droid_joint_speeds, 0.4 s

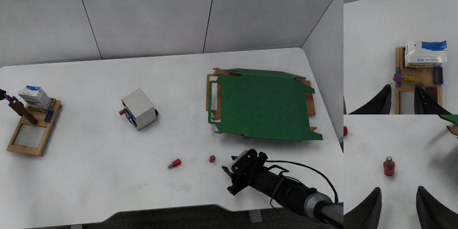R joints 9 78 -9 -49 -25 18, 231 -200 62, 58 43 -69, 66 -75 8, 35. L joints 30 109 -98 -18 65 45, 434 458 192, 40 -11 -91, -22 -98 2, 22. Camera 12 -15 845, 45 -2 -89, -5 -100 0

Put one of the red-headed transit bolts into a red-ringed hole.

[-0.05, 0.22, -0.06, -0.16, -0.16, 0.09, 0.66, 0.00, 0.00, -0.01, 0.00, 0.01, 0.00, 0.77]
